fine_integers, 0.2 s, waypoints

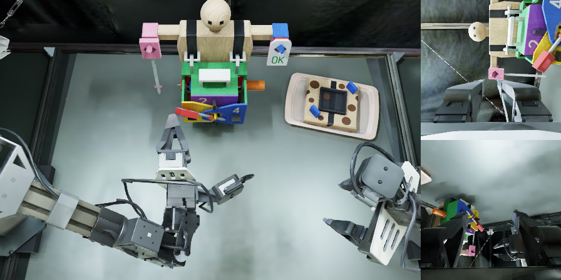R -25 -184 202, 32 56 -77, -87 49 0, 60. L 109 94 226, 100 1 5, 5 0 -100, 17. Camera -176 27 808, 40 0 -92, 2 -100 0
-2545,-18374,20174,-12582,21605,4566,6018,10851,9355,22647,-11781,11692,-12240,1746

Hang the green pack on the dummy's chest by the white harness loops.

-2521,-18379,20184,-12581,21602,4565,6036,10264,10376,22973,-11891,11823,-12203,1750
